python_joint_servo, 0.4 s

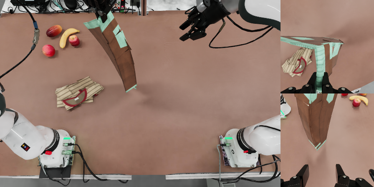R joints 25 -25 8 -120 33 115 -62, 366 -140 500, 4 57 -82, 100 -7 0, 50. L joints -39 3 -13 -60 1 64 -21, 330 150 621, 0 0 -100, -49 -87 0, 12. Camera -94 19 1036, 36 2 -93, 0 -100 -2
right.servo_j([0.431, -0.428, 0.144, -2.100, 0.585, 2.010, -1.080])
right.gripper.move(0.050)
left.servo_j([-0.676, 0.060, -0.232, -1.045, 0.024, 1.109, -0.371])
left.gripper.move(0.012)

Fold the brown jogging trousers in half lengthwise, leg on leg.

left.servo_j([-0.666, 0.069, -0.242, -1.030, 0.030, 1.095, 0.032])
left.gripper.move(0.000)
